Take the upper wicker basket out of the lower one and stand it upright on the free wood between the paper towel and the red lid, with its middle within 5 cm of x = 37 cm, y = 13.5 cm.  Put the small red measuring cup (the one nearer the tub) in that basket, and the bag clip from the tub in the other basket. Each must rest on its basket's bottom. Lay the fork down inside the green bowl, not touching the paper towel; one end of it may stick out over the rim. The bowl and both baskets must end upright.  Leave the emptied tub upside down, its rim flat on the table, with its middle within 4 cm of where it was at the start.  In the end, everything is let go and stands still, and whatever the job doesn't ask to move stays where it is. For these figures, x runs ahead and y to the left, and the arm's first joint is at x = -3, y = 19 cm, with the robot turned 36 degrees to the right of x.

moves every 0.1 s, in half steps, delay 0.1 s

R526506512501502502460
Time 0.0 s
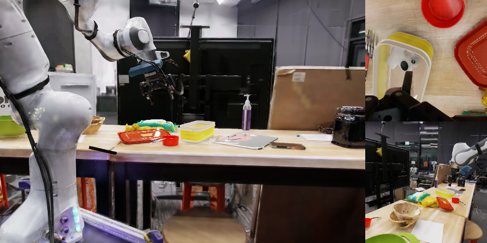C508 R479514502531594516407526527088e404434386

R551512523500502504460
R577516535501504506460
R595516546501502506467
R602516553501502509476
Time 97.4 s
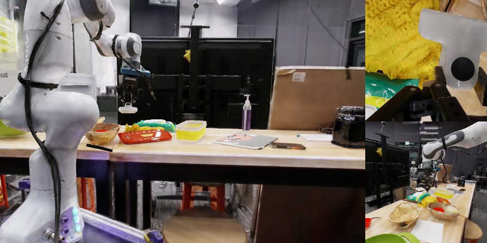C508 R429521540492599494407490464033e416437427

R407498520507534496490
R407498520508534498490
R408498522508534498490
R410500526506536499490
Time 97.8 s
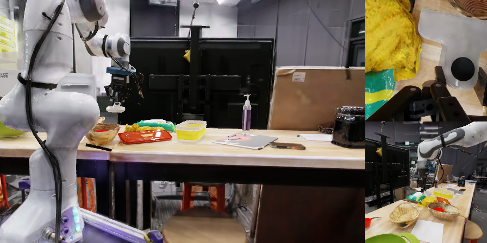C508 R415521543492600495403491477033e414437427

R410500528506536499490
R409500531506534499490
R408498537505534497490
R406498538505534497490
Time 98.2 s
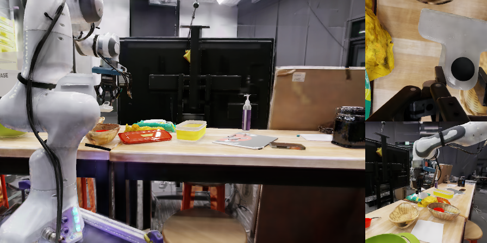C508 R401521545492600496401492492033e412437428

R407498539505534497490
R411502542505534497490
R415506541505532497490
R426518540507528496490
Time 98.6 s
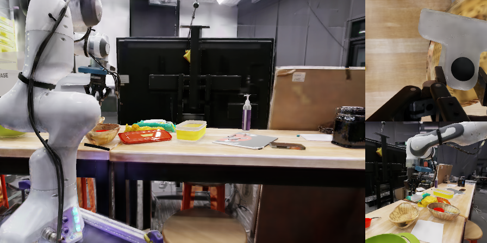C508 R387520547491600497401491506033e409438431

R434530537506526494490
R445546533506520494490
R454558532506516494490
R465572528508512493490
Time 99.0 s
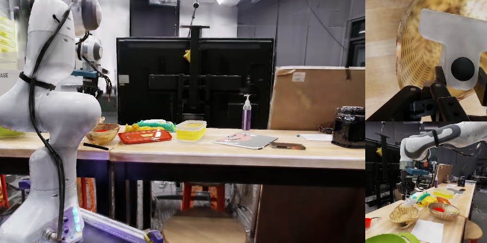C508 R376525550490599498402491516033e407440435

R475578524508510493490
R485564518508508493490
R490558511508506493490
R495548508508506493490
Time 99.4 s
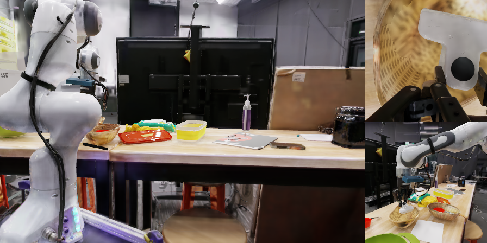C508 R372535553490599498402490518033e406443440

R496544505508504493490
R497534502508504493490
R498532501508504493490
R498528501508504493490
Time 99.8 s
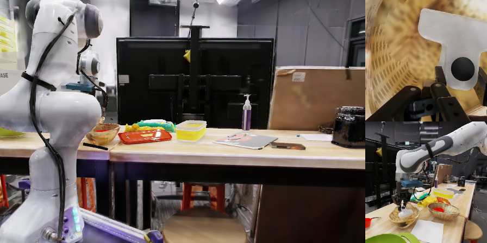C508 R371541554490599498402490518033e406444442

R498526501508504493490
R500526500508504493490
R500526500508504493490
R501522502507504491490
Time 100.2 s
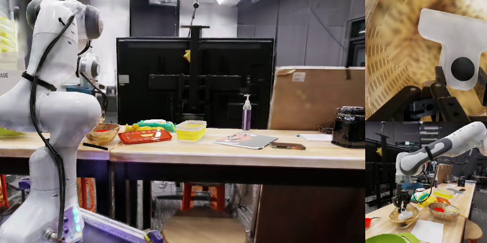C508 R371544554490599498402490519033e406444443

R501518502507504491490
R499512503508504493490
R499510503508504493490
R499508503508504493490
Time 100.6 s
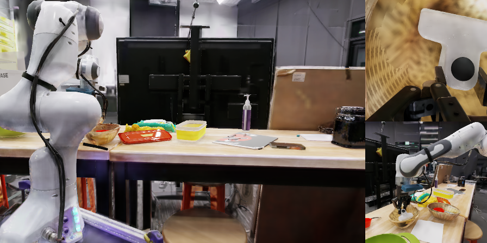C508 R371546554490599497402491519033e406445444

R498508501508504493490
R498508501508504493490
R498506501508504493520
R498506501508504493520
R500506500508504493520
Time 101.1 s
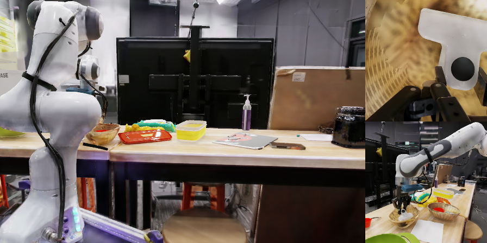C508 R371546554490599498402491519037e406445444

R499506498506504494513
R502502496504502495505
R507498496
R509494495
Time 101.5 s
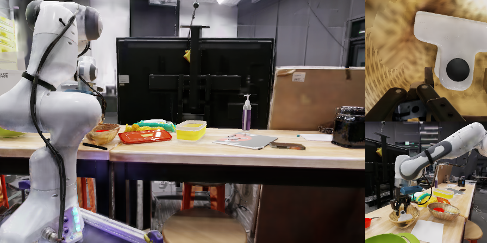C508 R370548554493600500402493520053e405445444

R507492496
R505494497
hold
hold
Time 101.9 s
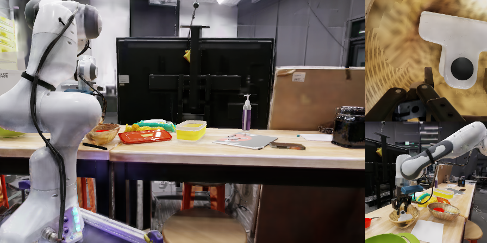C508 R371547554493600501402493520053e405444443

hold
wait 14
R499456503
R501412502
R511384496502504499481
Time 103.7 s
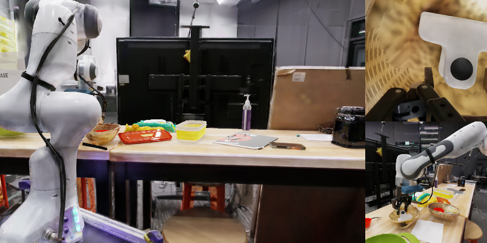C508 R371545554493600501402493520053e405444442

R524370486502510496481
R546390472502518492485
R563416462502526487494
R578444458504532484500
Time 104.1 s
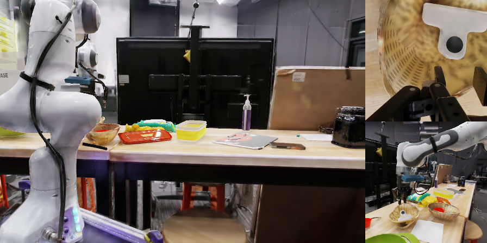C508 R374529555495600505403494524034e406441437

R585464451506536483500
R590482444506536483500
R592488440506538483500
R593492442509538483500
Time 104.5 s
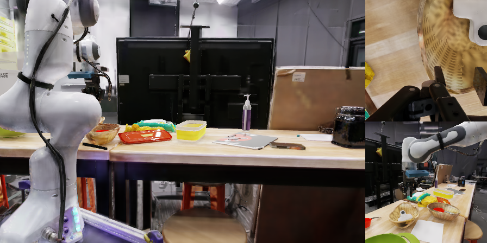C508 R386523551504600507408501538035e407438430

R593494445511536484500
R592496447511536484500
R592498447514536485500
R591498450514536485500
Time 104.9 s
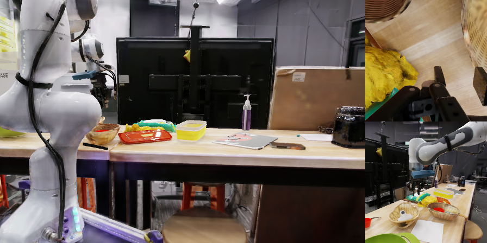C508 R400523545515599509416508554035e409435422

R590498448514536485500
R590498448513536483500
R589498449513536483500
R590498451514536485500
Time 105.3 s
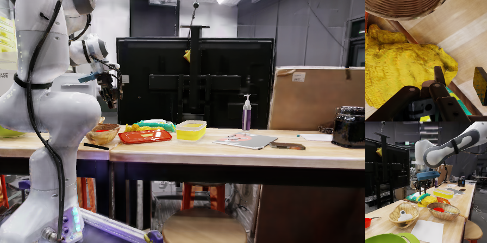C508 R414523540525596510427512567035e411434416

R589498454516536484500
R591496453516534484500
R588496452516534484500
R588496452514534485500
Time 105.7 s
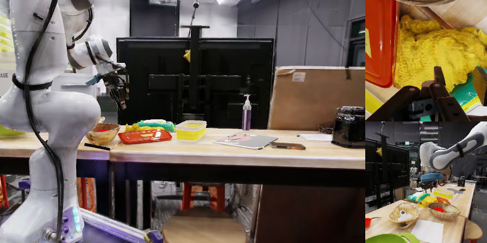C508 R427523535535593510441514579035e411433411

R588496452514534485500
R589498454514534485500
R589498454515534482500
R587498455515536482500
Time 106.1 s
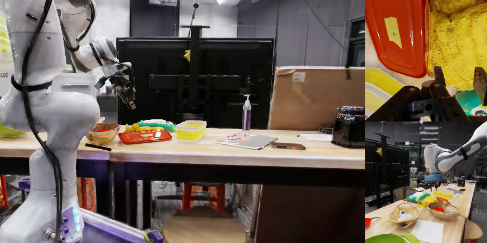C508 R441522529544589508456514589035e412433408

R587498455515534482500
R587498455514534485500
R586496453514534485500
R586496453513534483500
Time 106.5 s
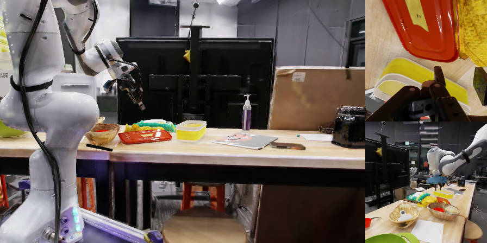C508 R454523524553585504473512595035e412433406

R586494453513534483500
R586496453513536483500
R588496452512536481500
R587496450512536481500
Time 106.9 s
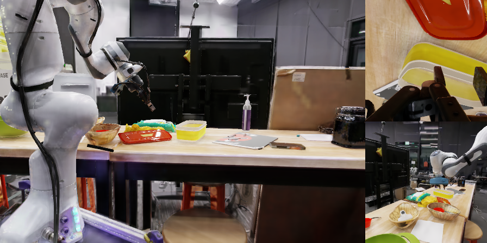C508 R467522519560580500489508599035e412433406

R587500450510536482500
R586504453510536482500
R587510455510536482500
R582514458509536483500
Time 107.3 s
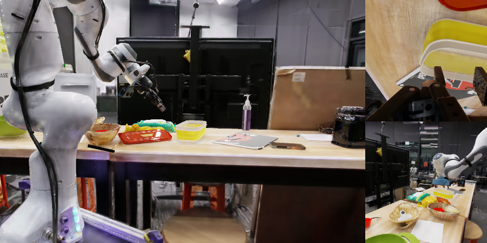C508 R480522513566575495506502600035e413433406

R571516462507532484500
R560514469505528485500
R539508479503520489500
R533504485504516491500
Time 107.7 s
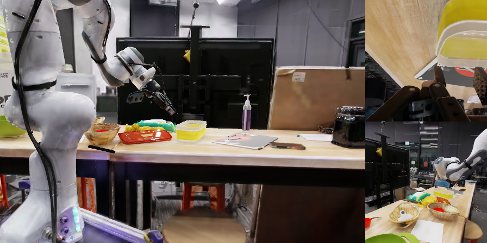C508 R491525508569571488520497598035e415433409

R531502486504516491500
R532500488502514492500
R531500489502514492500
R529500490502514492500
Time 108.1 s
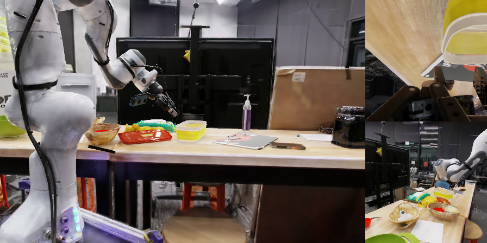C508 R494527506570570485525495597035e415433411

R527498491502512492500
R527498491500512493500
R527498491501512495500
R522496494501510495500
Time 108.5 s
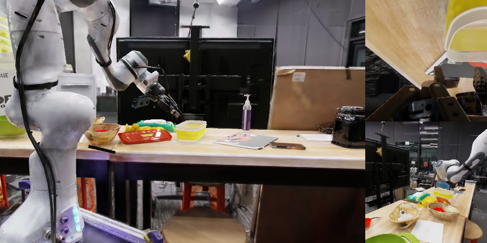C508 R497527505571568483529494596035e416433412

R517494497501508495500
R512494500500506496500
R509494499500506496500
R509494499500506496500
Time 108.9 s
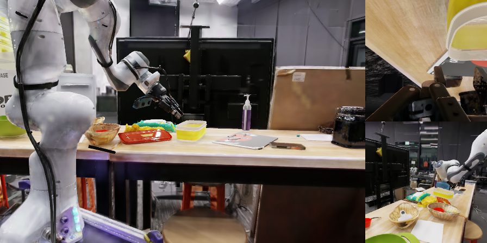C508 R498528505571568483530493595035e417433413

R509494499500506496500
R507494500
R504496500
hold
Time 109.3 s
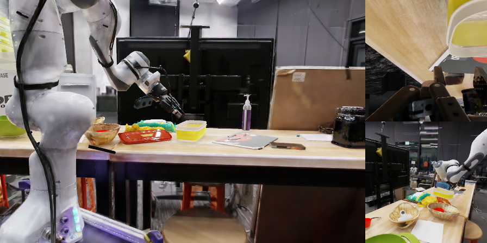C508 R499527505572567481532493594035e417434413

hold
hold
hold
hold
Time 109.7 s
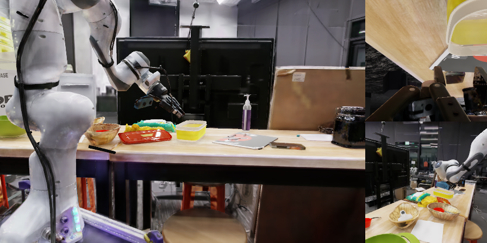C508 R499527505572567480533492594035e417434414

R510514497496498489500
R521530492493498476500
R528546488490500471500
R527560486490500471500
R518550487492500479500
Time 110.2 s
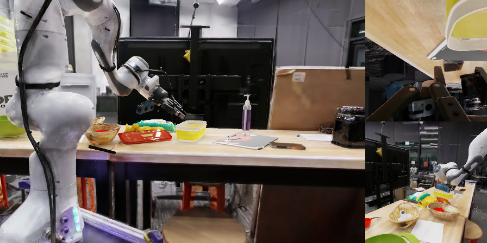C508 R503529504579557479531492595035e418434418

R514542489493500485500
R510534489496500489500
R510528489498500492500
R505522490
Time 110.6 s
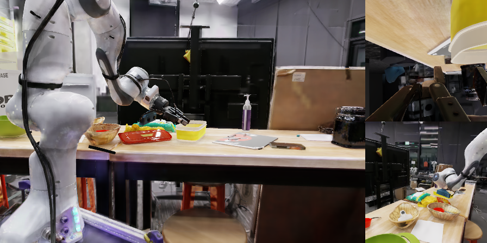C508 R506536503584549477531492595035e420436424

R504520491
R504518491
R504520491
R504522491
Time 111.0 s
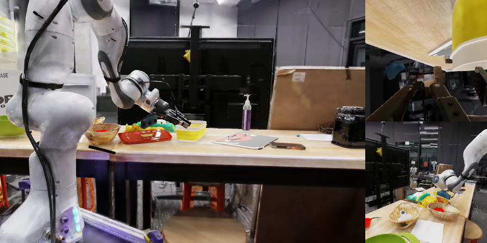C508 R507538503585547476531492595035e421437426

R504526491
R502522492
R500518493
R499512494
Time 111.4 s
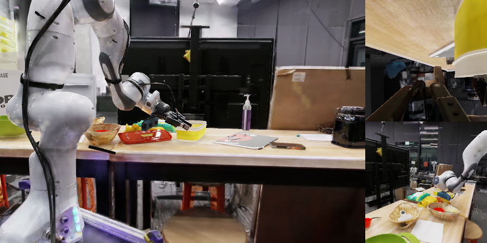C508 R508540502585546475532492595035e422437427

R497510495
R497508495
R498506497
R498504497
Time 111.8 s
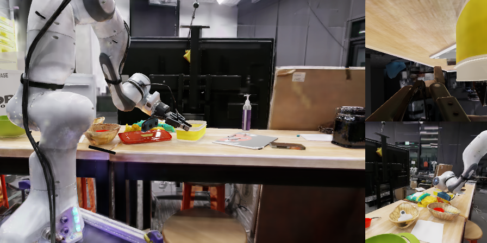C508 R508541502585547475531493595035e422438428

hold
hold
R497496499
R497494499
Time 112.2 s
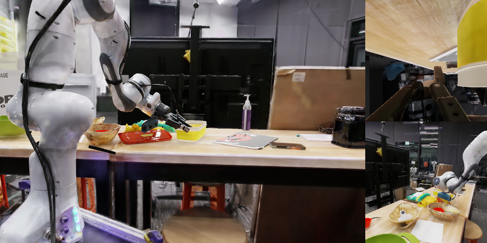C508 R508542502585548476531493595035e422437427

R497496499
hold
hold
hold
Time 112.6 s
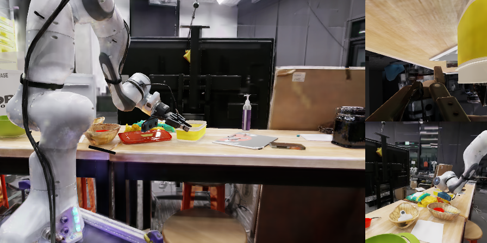C508 R508541502585548477531492595035e422437427

hold
hold
R499500503499500498465
R499500503499500498465
R500500500499500498468
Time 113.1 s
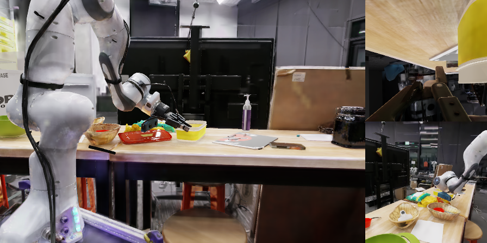C508 R508541502585548477530492595027e422437427

R500500500499500498478
R502500499499500498488
hold
hold
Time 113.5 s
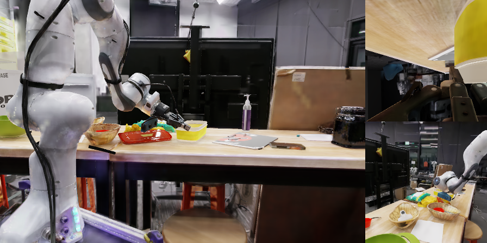C508 R508541502585547477530492595003e422437426

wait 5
R500480500504500514496
R500458500509500530496
R497450502513500546496
R496442505517498555496
R498444508519496556496
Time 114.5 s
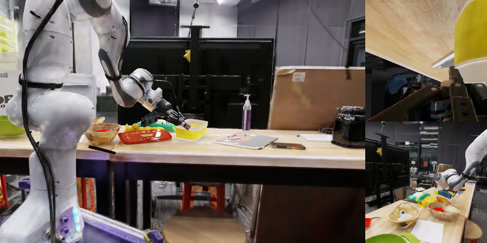C508 R507539501578558477533493594003e421436422

R499452510521496558496
R500462512521496555496
R499468514521496555496
R501474518523496554496
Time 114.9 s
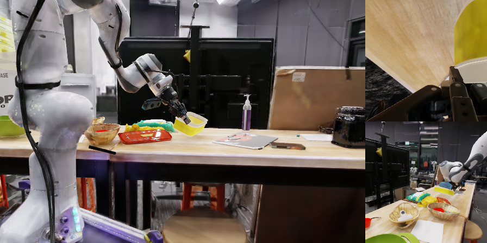C508 R507534500559579482536495593003e420434414

R501476521523496554496
R504478523525496553496
R505478525525498550496
R508482525525498550496
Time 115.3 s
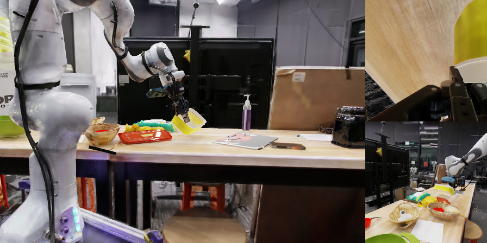C508 R505533500531594490539496592003e421434412

R508486525525500550496
R507488524524500551496
R509490523521500550496
R510490524521500550496
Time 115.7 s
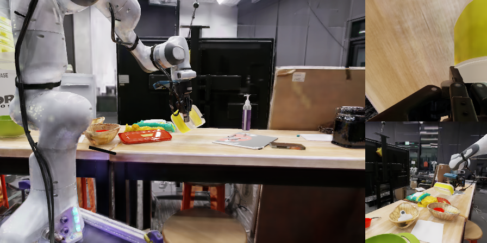C508 R504533500509600500542496591003e423434412

R511490526524500551496
R512492528524500551496
R515494528524500551496
R515496528525500550496
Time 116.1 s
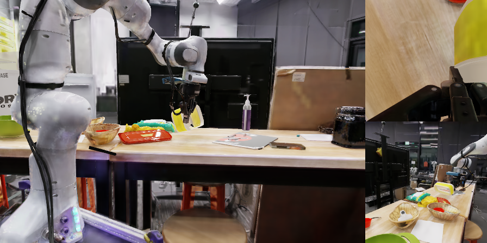C508 R503534500483598509545500589003e428436417

R516500530526500552496
R517506529528500551496
R519508528528498551496
R520514530530498550496
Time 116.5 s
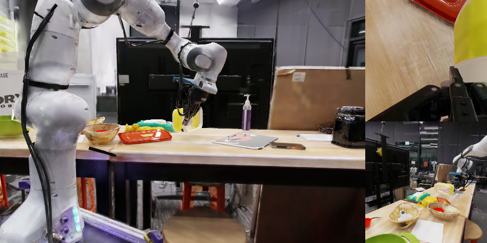C508 R502537500459589519547504588003e435439423

R520516530530498550496
R522518529530498550496
R524520528532498549496
R524520528532498549496
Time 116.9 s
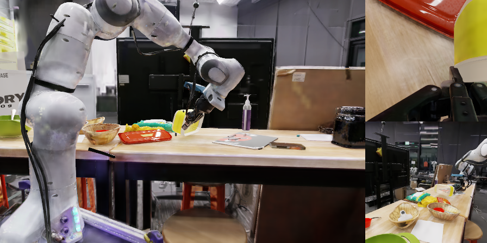C508 R501541501438573527547507588003e446446430

R525520530532498549496
R524516528532500546496
R525512527531500540496
R525510522525500534496
